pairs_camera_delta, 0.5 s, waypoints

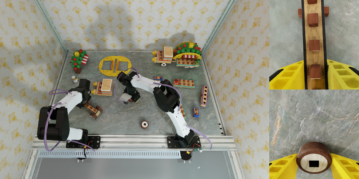R -19 58 1043, 0 50 87, -74 -58 34, 51. L -358 84 993, -38 24 89, 55 -72 43, 31. Camera 954, 1 -49 -87

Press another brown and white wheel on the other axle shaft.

R: position x=+0 y=-17 z=-30 rotation rx=-0.1 ry=-0.6 rz=+0.6 grip=-42 | L: position x=+18 y=-33 z=-68 rotation rx=+0.4 ry=-0.2 rz=-0.2 grip=-31
